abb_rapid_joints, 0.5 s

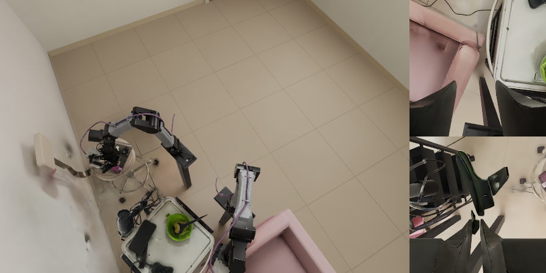R joints -43 103 66 -34 -35 -24, 314 -408 69, 59 24 -77, -11 -92 -37, 10. L joints 35 64 71 -59 16 17, 236 350 245, 64 11 -76, 20 -98 3, 48. Camera 246 259 1342, -30 -30 -91, -71 70 0
T_ROB_R: MoveAbsJ [-43.3,102.5,65.7,-34.2,-35.4,-23.9], vmax, fine, tool0;
T_ROB_R: g_MoveTo 9.5;
T_ROB_L: MoveAbsJ [34.9,64.4,71.1,-58.9,15.7,17.1], vmax, fine, tool0;
T_ROB_L: g_MoveTo 47.7;

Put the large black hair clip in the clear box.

T_ROB_R: MoveAbsJ [-55.7,126.4,68.1,-5.6,-33.8,-12.6], vmax, fine, tool0;
T_ROB_R: g_MoveTo 0.0;
T_ROB_L: g_MoveTo 48.4;
